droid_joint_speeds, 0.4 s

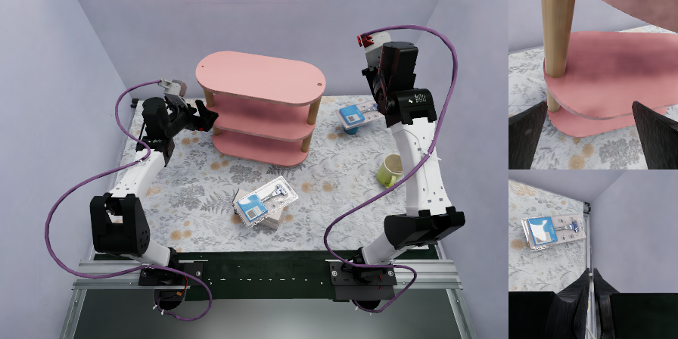R joints 7 91 115 -49 22 -25, 420 -329 403, 88 -27 -40, -2 -84 54, 3. L joints -3 87 64 11 29 -10, 460 198 255, 84 -52 -17, -47 -84 26, 91. Camera -172 16 949, 51 2 -86, 0 -100 -2

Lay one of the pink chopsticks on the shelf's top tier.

[0.55, -0.23, -0.31, 0.54, -0.07, -0.77, 1.00, 0.00, 0.00, 0.00, 0.00, 0.00, 0.00, 0.00]
